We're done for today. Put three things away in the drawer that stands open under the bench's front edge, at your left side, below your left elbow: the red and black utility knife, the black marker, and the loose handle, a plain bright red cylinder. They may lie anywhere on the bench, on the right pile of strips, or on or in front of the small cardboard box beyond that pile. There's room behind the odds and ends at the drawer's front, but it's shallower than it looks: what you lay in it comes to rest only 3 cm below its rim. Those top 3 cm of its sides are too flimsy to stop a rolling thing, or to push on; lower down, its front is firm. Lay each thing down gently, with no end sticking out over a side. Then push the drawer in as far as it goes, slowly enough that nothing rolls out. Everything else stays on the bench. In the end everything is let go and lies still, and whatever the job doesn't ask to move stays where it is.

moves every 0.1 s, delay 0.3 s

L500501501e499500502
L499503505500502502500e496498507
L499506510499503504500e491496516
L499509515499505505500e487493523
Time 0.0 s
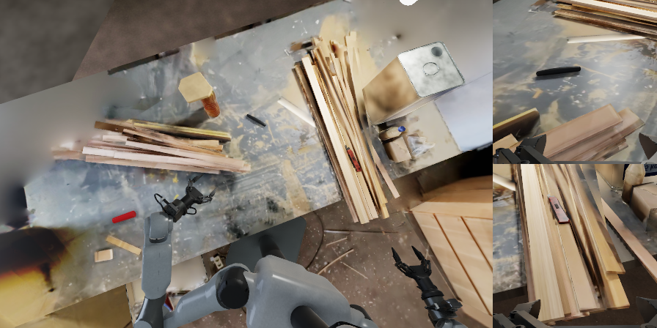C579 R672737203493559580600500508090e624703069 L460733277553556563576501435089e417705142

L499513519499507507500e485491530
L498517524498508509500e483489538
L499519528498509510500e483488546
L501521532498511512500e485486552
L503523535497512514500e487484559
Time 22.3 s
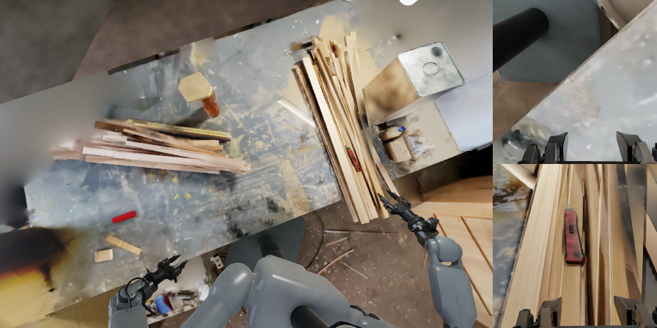C579 R669758266473565571595504532052e676688123 L428758183541587527413529540048e446620147

R483512529498496497500e502496538
R488508517498497498500e501498524
R495505507e500499511
R498503501
hold
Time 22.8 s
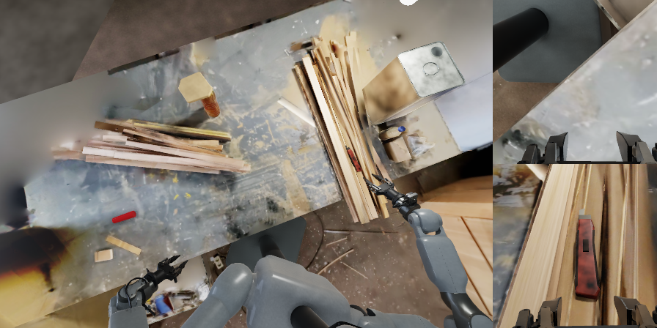C579 R659767285471570566592500540052e681685148 L428758183541587527413529540048e446620147

hold
hold
R497511515e500503517
R488533540500502500500e497513546
R480541546e494519554
R479529523e495513533
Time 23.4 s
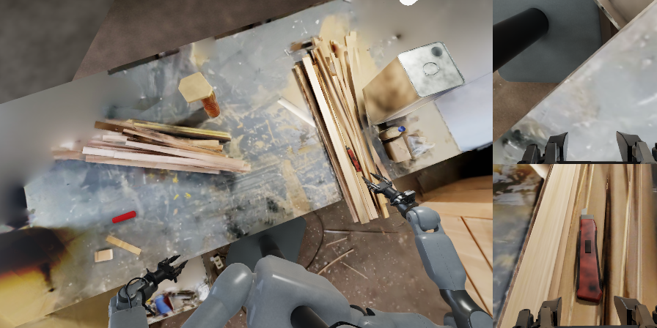C579 R658768287471570565592500540052e681686151 L428758183541587527413529540048e446620147

R491511507
hold
hold
hold
hold
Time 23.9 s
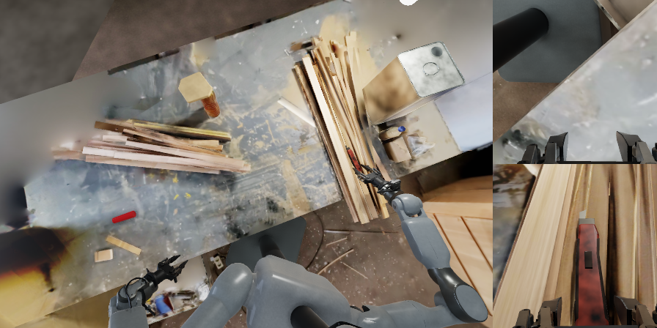C579 R653779300472570565592500539052e679690165 L428758183541587527413529540048e446620147

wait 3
R500501501500500501491
R499502502500500501491
R499503502500500500494
R498503502
R499503503
R499504503
R499504503
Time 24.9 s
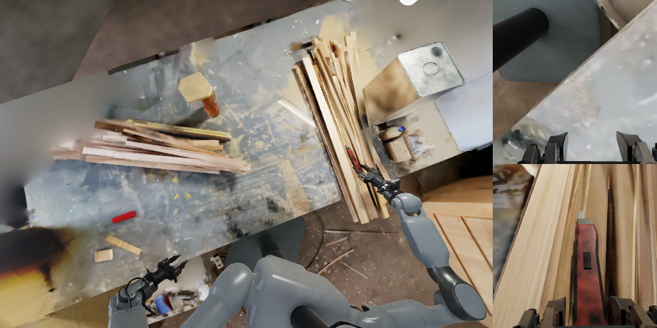C579 R653780300472570566592500539044e679690166 L428758183541587527413529540048e446620147

R498504502
R499503503
R499503503
R499503503
R498504502
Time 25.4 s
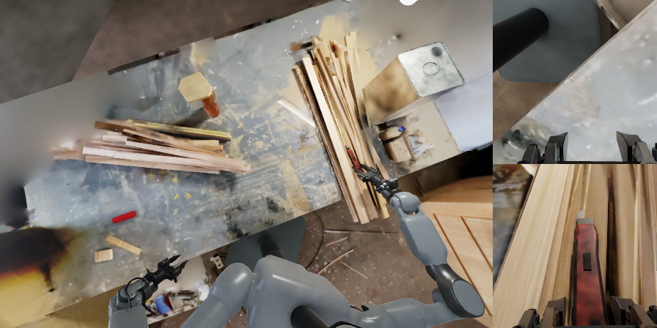C579 R653781302472570566592500539044e679691168 L428758183541587527413529540048e446620147

R499505501
R500500500
R500500500
hold
hold
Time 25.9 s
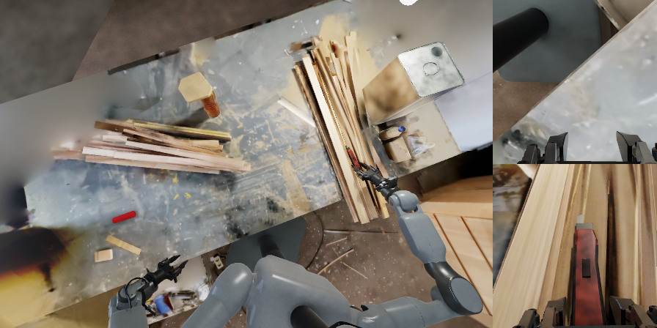C579 R652781304472569566592500539044e678691170 L428758183541587527413529540048e446620147

hold
hold
R500501499501500500460
R500501499501500500460
R500501499500500500469
R501501498500500500472
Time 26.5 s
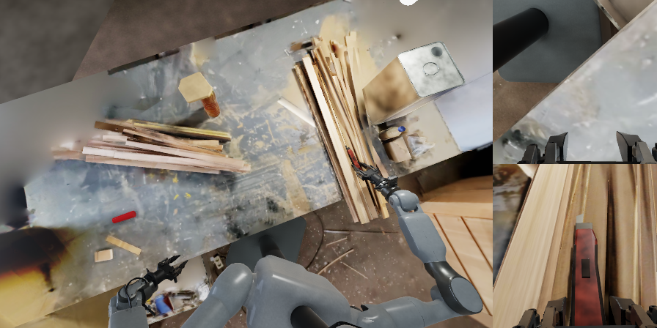C579 R652781304472570566592500539038e678691170 L428758183541587527413529540048e446620147

R501501498500500500472
R501501499500500500472
R500484499
R500466499
R489451505502496500490
R478446510503492500490
R466451512503491500490
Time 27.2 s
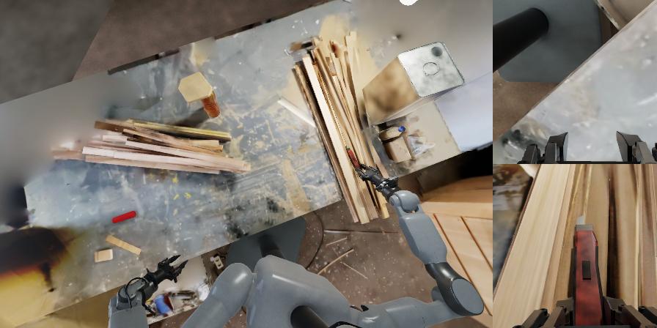C579 R652779303472571565592501539029e679690169 L428758183541587527413529540048e446620147

R459456515503491499490
R452461514502489499490
R451463515503489500490e494480521
R470476511502494500490e495485514
R489490504
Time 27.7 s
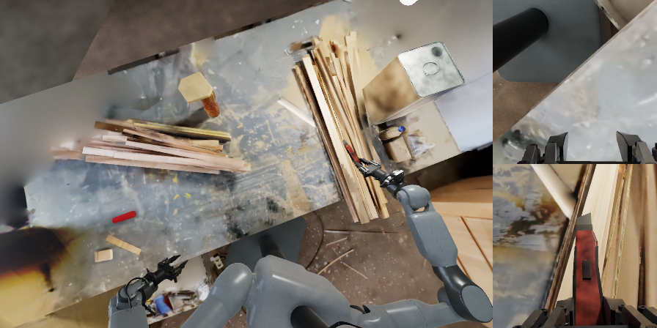C579 R639758306464570562587500550029e678684170 L428758183541587527413529540048e446620147

R499497501
R500498501
R500498501
R500498501
R500498501
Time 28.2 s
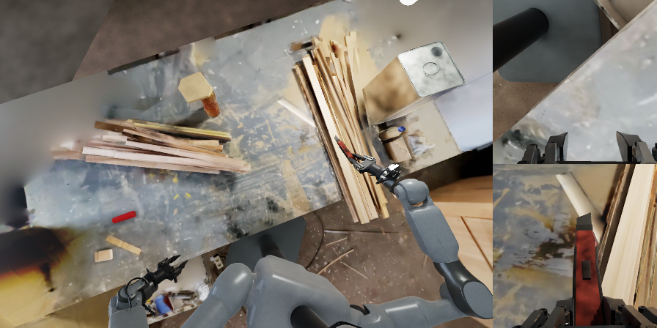C579 R629751309460569560583499556029e676680176 L428758183541587527413529540048e446620147

R500498501
R500498501
R500498501
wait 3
R489500502501498499490e499500504
R460501505501493498490e494500517
R416504506501485497490e487500536
R374508501501477496490e477501554
R342511489502472495490e467504565
R394508488501481497490e476503543
R384507474501479498490e470505544
R357506459504474498490e457508555
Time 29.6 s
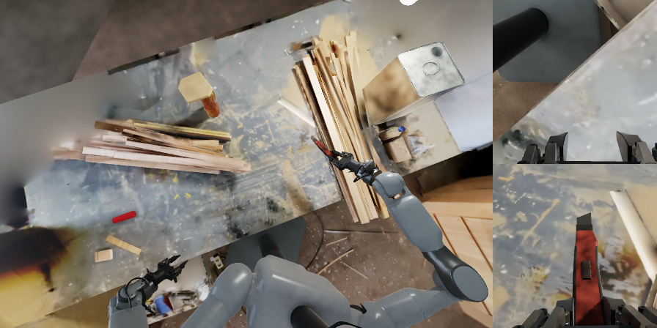C579 R594752311452569553568492573029e671680189 L428758183541587527413529540048e446620147

R381504458502478500490e465507542
R384502445502478500490e460509540
R374499432505476501490e449511543
R397497437502479502490e460508532
R414497434502481502490e461509527
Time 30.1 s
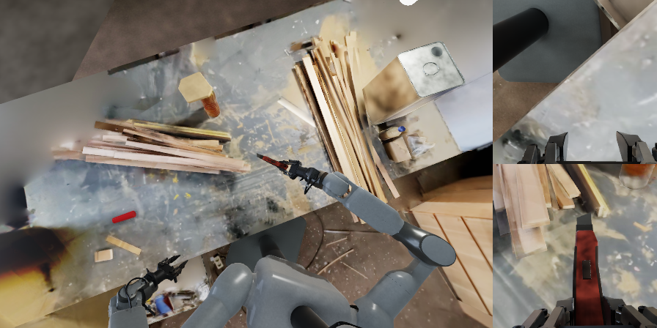C579 R537754296437569536537486592029e654683213 L428758183541587527413529540048e446620147

R417493433504482502490e457510525
R412491418502480504490e454511525
R446494445501488503490e470507515
R479498478500495501490e487504506
R495500494
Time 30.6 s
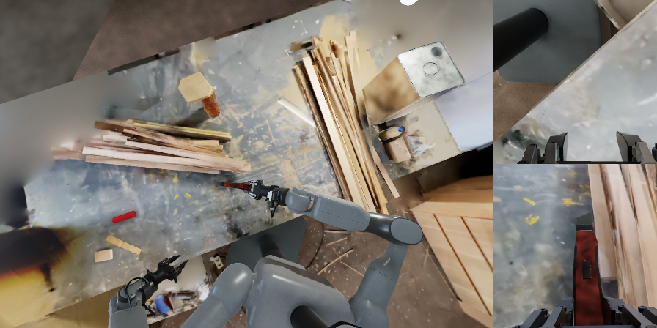C579 R490751264426565517505480598029e635686227 L428758183541587527413529540048e446620147

hold
R500502499
R500502499
hold
hold
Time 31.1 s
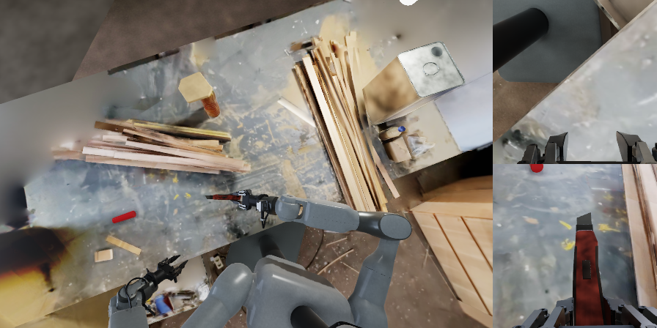C579 R481749255424564512498479598029e628688230 L428758183541587527413529540048e446621147

hold
L500500504500502500500e499500501
L501498515502506501500e498501502
L503496530504511502500e496501504
L507493545506517504500e494502505
L511490556507521505500e492502506
L517486564508525506500e491503508
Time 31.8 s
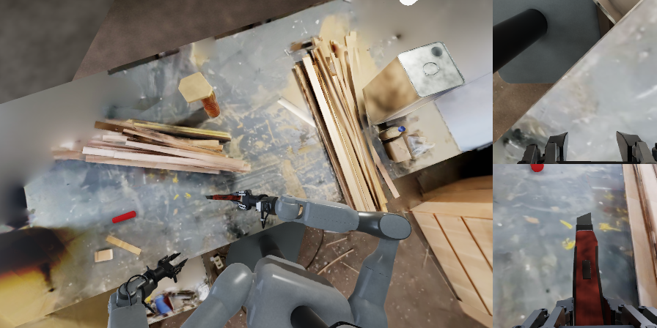C579 R481750255424564511498480598029e628688230 L428758187542587526415527545048e445621148

L523483567510527507500e490504509
L529479567511528507500e490504509
L535477564511529507500e489505509
L539476561512529508500e489505509
L541475554512527508500e490505509
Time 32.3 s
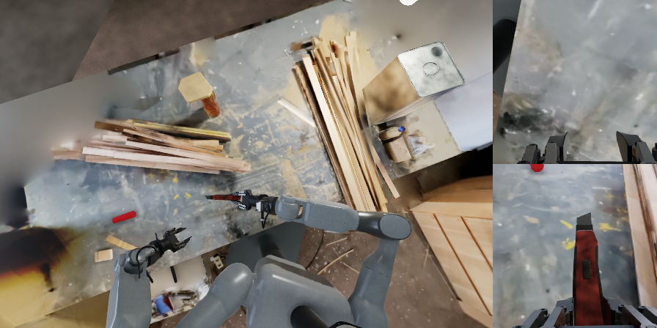C579 R481750255424564511498480598029e628688230 L435751216542588521439511578048e441622151

L541475546511525508500e491504508
L538477538511522507500e492504507
L533480530509518506500e494503506
L525485520507513504500e495503505
L516491511504508502500e497502502
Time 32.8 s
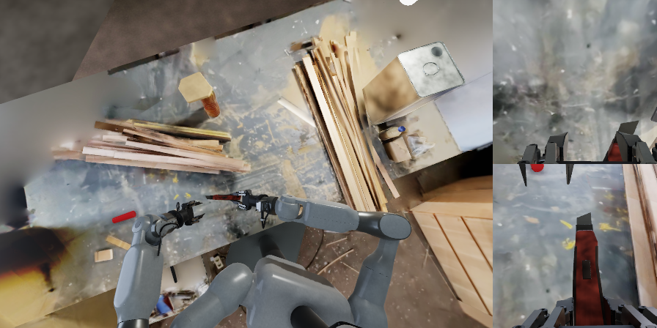C579 R481750255424564511498480598029e628688230 L452739244539590519481487597048e436624155

L507497505502503501500e499501501
L502499502
hold
hold
hold
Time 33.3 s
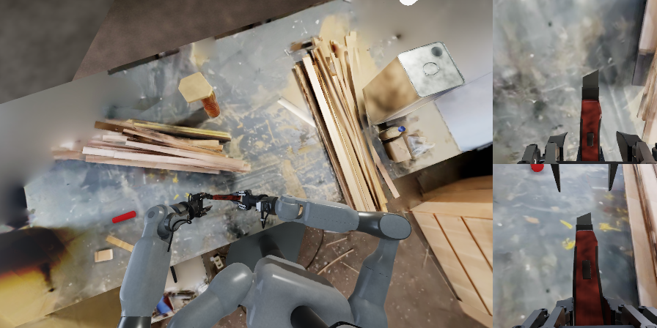C579 R481750255424564511498480598029e628688230 L461734251537591521498478598048e433627157

L502513501500499500500e486514501
L510539505499498499500e459545506
L525557509499500498500e443570517
L530545511e456561519
L518518505e481529510
L504503501
hold
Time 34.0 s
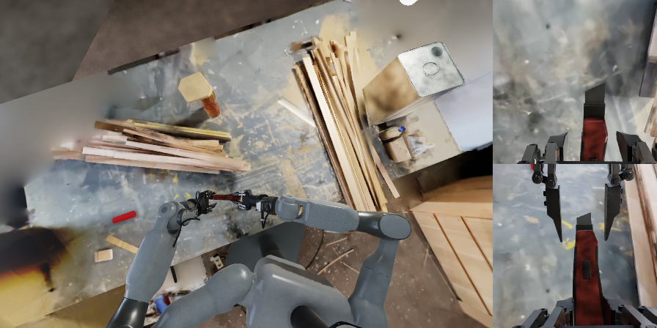C579 R481750255424564511498480598029e628688230 L466750254536591521497479598048e420642160

hold
hold
hold
L500500500500500501460
L500500500500500501460
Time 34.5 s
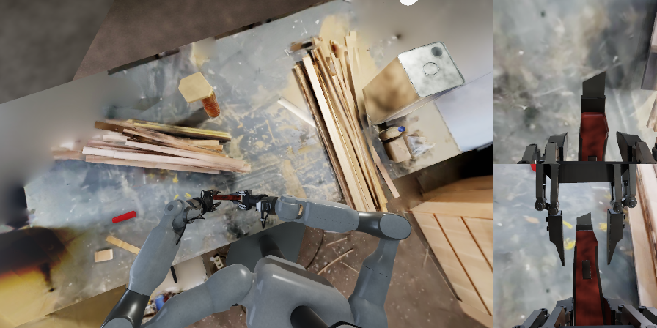C579 R481750255424564511498480598029e628688230 L469752255537590521497479598048e416648162

L501500500500501500461
L501500500500501500474
L501500500500500500474
L501500500500500500474
hold
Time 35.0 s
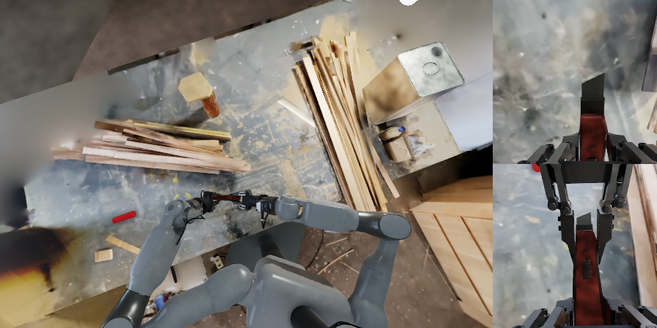C579 R481750254424564511497480598029e628688230 L468753255537591521497479598026e416648162

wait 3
R500500501501501500531
R500500501501501500531
R500500499500500500526
R500500497499499500509
R500500497
R500500498
hold
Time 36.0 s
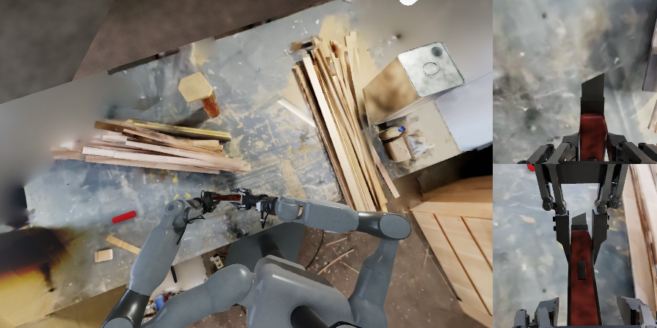C579 R481750255424564513499479598057e628688230 L468753255537591521497479598026e416648162

hold
R514488496
R528476494
R537468497e533463481
R538468497e532457478
R525482500
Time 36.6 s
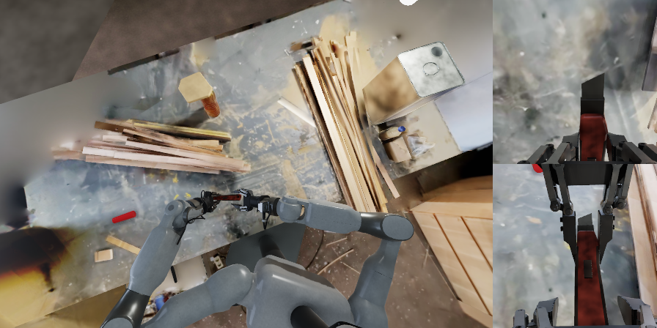C579 R484747253424564511498480598058e631687229 L468753255537591521498479598026e416648162

R510494502
R502501499
hold
hold
L498501499e500500499
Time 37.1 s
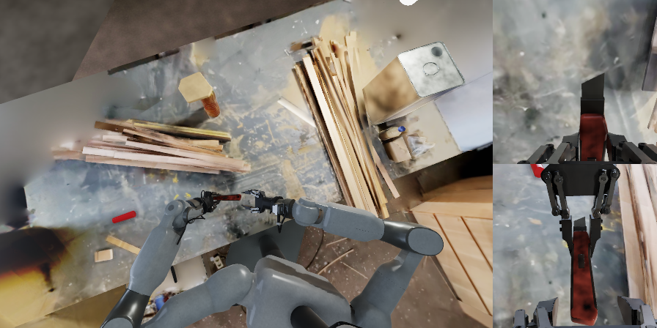C579 R495738252424563512498479598058e641675222 L468753255537591521498479598026e416648162

L493504497499497499490e502498496
L485508492497493498490e504496492
L477513487496490496490e507493488
L471517482495486495490e509492485
L464520477494483495490e511491482
L460521471495480495490e513490479
L455522465495477495490e516489477
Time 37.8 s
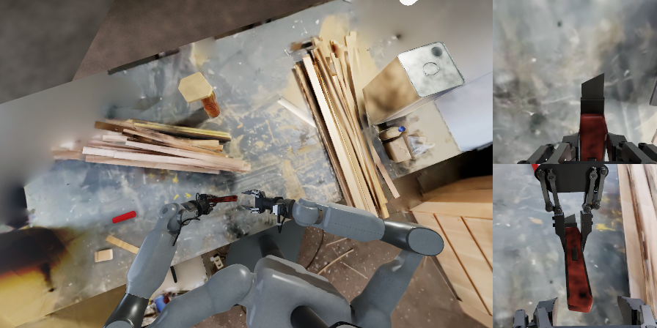C579 R495738252424564512498479598058e641675222 L463756251539590521487483598026e418646159

L452523457494474494490e517489476
L449523451495472494490e519490476
L448523443496470495490e521490474
L450522435496468496490e523490474
L454521428497467496490e524491475
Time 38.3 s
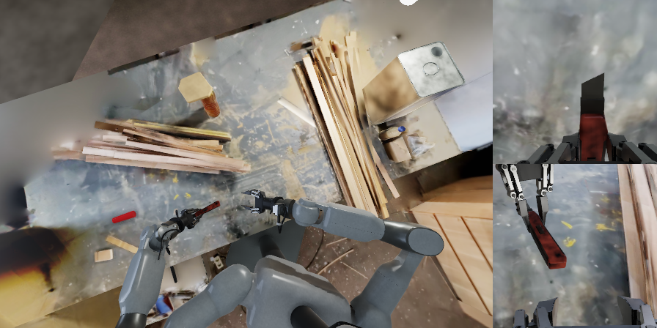C579 R495738252424564512498479598058e641675222 L442766235538588528449494586026e425641148

L459520421498467497490e525493475
L464519414497467498490e526494476
L472516411497467499490e526494477
L480514410498468500490e526495479
L489512410498470500490e526497480
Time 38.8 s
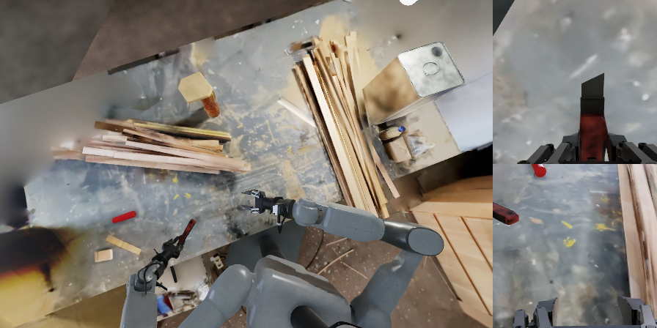C579 R495738252424564512498479598058e641675222 L420776201524587543411502545026e437636136

L497511412497472501490e525498482
L504509418497474501490e523498484
L510507426497477501490e520499487
L512506436497481501490e518499489
L514504448498485501490e514500491
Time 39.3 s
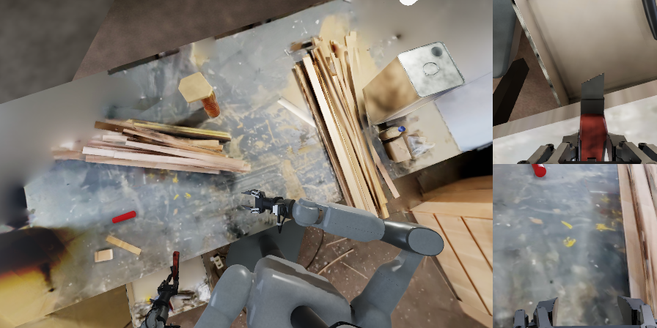C579 R495738252424564512498479598058e641675222 L412781158498588547400502493026e450634126

L512503462498488500490e511500494
L508502477498493500490e507500496
L504501491e503500498
L503501497
L502501498
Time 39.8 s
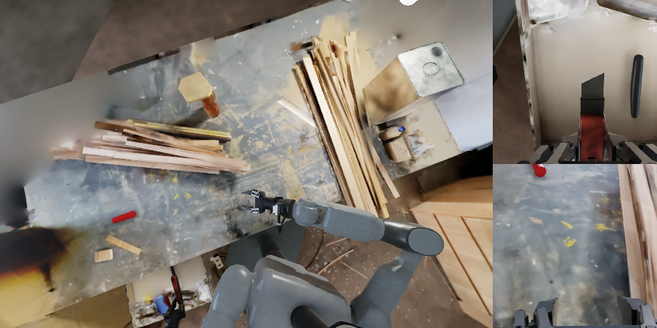C579 R495738252424564512498479598058e641675222 L417783133484590541406499466026e457634121

L502501498
L502501498
L502500498
L502500498
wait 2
L501508500500499499490e495506498
L498529504501498498490e481522494
L494555511501497498490e463543492
L493575520500498497490e452560494
L492584531e449570501
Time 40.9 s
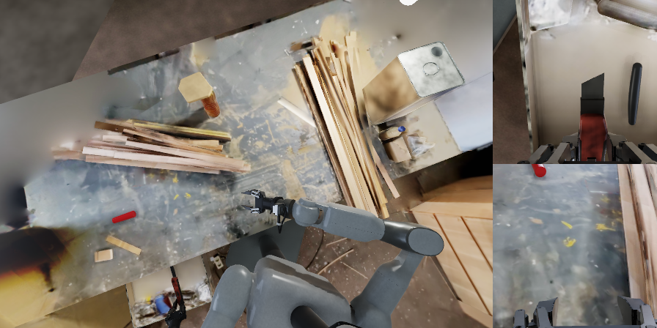C579 R495738252424564512498480598058e641675222 L417786131484590540407499464026e455637120

L488583541500501500490e452573509
L487573546500503501490e459568516
L488556544500503502490e469554518
L491533530e482533513
L498514511e493513506
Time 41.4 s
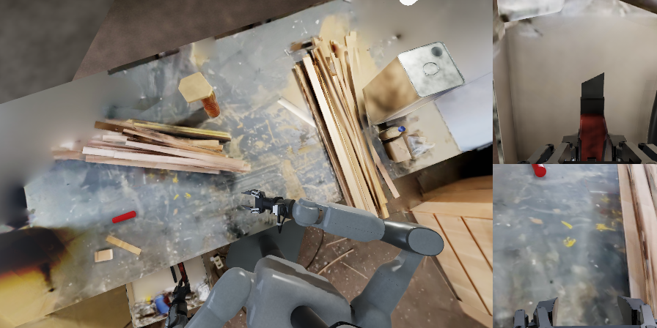C579 R495738252424564512498480598058e641675222 L412823146484590540407501462026e434665120

L499503499
L500501498
hold
hold
L500502499
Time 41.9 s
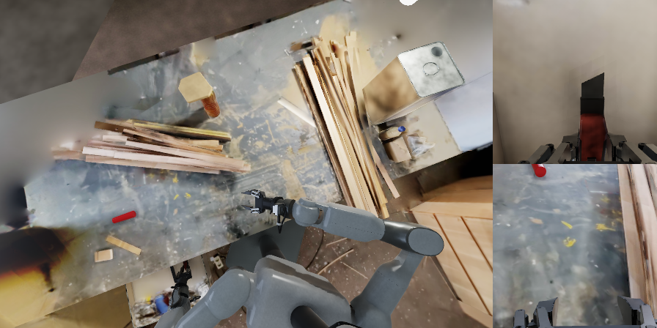C579 R495738252424564512498480598058e641675222 L409835156484590540407499464026e427679125

L500503499
L500504500
L500504500e509505489
L500505500e511506488
L498503502
L498503504
L500500500
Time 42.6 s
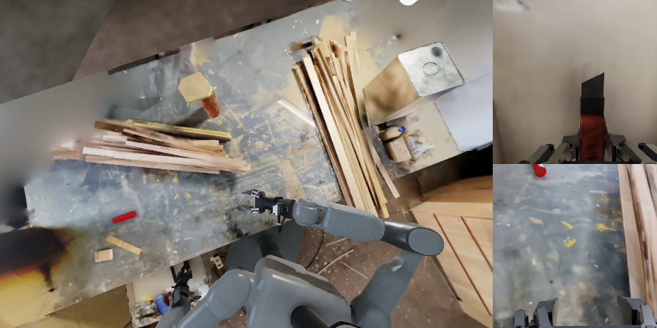C579 R495738252424564512498480598058e641675222 L410837155484590540407499464026e428680123

hold
L500499500
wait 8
L500500500500500500540
L500500500500500500540
L500500500500500500539
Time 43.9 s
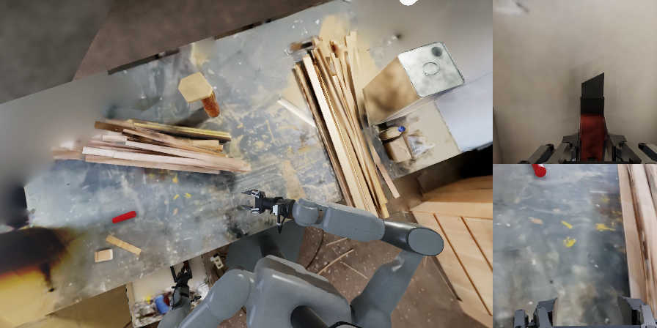C579 R495738252424564512498480598058e641675222 L409837155484590540407499464026e430681121

L500500500500500500521
L500500500500500500507
hold
hold
hold
